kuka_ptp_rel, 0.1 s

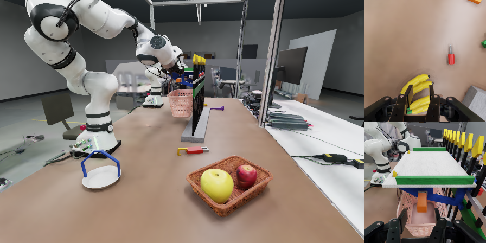R joints 83 -49 -49 -158 39 162 -90, 352 -177 390, 7 88 -46, 100 -5 5, 52. L joints -29 -12 6 -167 4 154 -135, 310 401 106, -2 -1 -100, 94 35 -2, 33. Camera 556 -1301 454, -14 94 -32, 99 14 0

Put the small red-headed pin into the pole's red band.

L: PTP_REL {A1 0.25, A2 0.88, A3 0.58, A4 0.54, A5 -0.19, A6 0.40, A7 0.89}
L: GRIP(33.9)
